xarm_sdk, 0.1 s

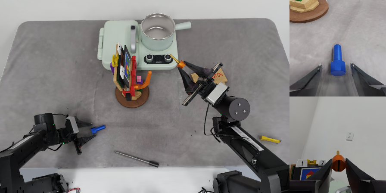R 334 -135 333, 57 74 36, 70 -67 25, 22. L 227 205 20, 33 -74 -58, -92 -40 -1, 46. Camera -12 -12 873, 42 -1 -91, -1 -100 0
right.set_servo_cartesian([333.8, -135.5, 332.6, 35.5, -64.0, -166.2])
right.set_gripper_position(203)
left.set_servo_cartesian([226.9, 205.0, 20.5, -179.1, -54.4, -67.0])
left.set_gripper_position(426)

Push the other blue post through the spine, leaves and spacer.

right.set_servo_cartesian([333.8, -135.5, 332.4, 35.5, -63.9, -166.2])
right.set_gripper_position(0)
left.set_servo_cartesian([221.5, 204.7, 18.2, -180.5, -54.2, -65.6])
left.set_gripper_position(390)
